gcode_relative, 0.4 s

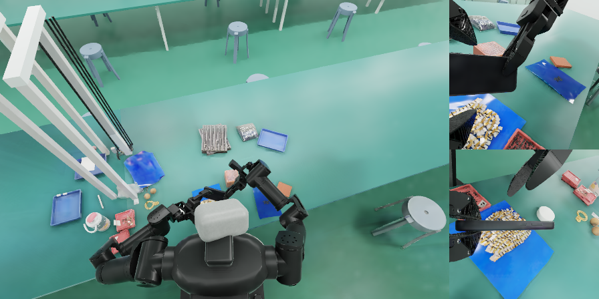R 398 -23 116, -31 65 -70, 81 -20 -55, 15. L 368 53 142, 45 -69 -56, -60 22 -77, 92. Camera -81 -15 1375, 54 -1 -84, -1 -100 0

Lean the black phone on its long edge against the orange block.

T1 G91 G1 X36.3 Y-41.6 Z-21.4 A-2.5 B-11.7 C9.2 S0.0
T2 G91 G1 X0.0 Y0.0 Z0.0 A0.0 B0.0 C0.0 S92.4
